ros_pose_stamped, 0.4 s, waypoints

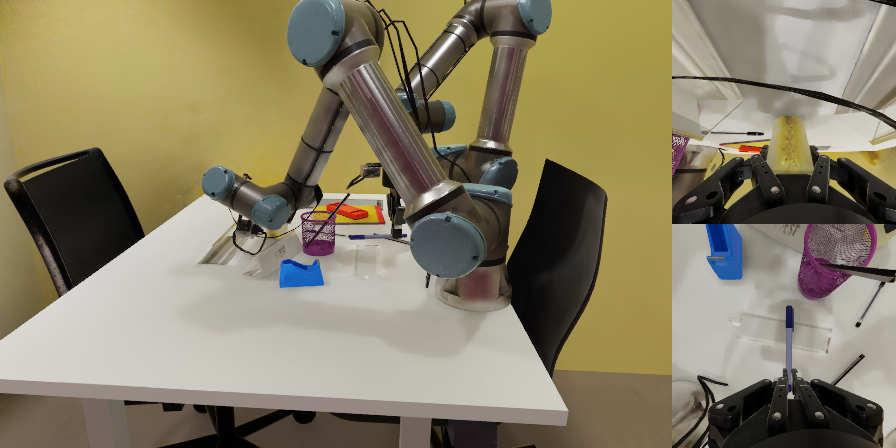R 149 56 63, 0 0 -100, 19 -98 0, 8. L 467 -80 52, -24 -83 -50, 96 -28 0, 67. Camera 196 1219 443, 8 -95 -30, -100 -8 0
right_pose: {position: {x: 0.1490, y: 0.0557, z: 0.0629}, orientation: {x: 0.995, y: 0.097, z: -0.001, w: 0.001}}
right_gripper: {position: 0.0079}
left_pose: {position: {x: 0.4669, y: -0.0801, z: 0.0521}, orientation: {x: 0.693, y: 0.520, z: -0.400, w: 0.300}}
left_gripper: {position: 0.0673}

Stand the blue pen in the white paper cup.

right_pose: {position: {x: 0.1533, y: 0.0059, z: 0.1029}, orientation: {x: 0.990, y: 0.027, z: -0.121, w: -0.062}}
right_gripper: {position: 0.0003}
left_pose: {position: {x: 0.4668, y: -0.0801, z: 0.0522}, orientation: {x: 0.694, y: 0.518, z: -0.401, w: 0.299}}
left_gripper: {position: 0.0275}
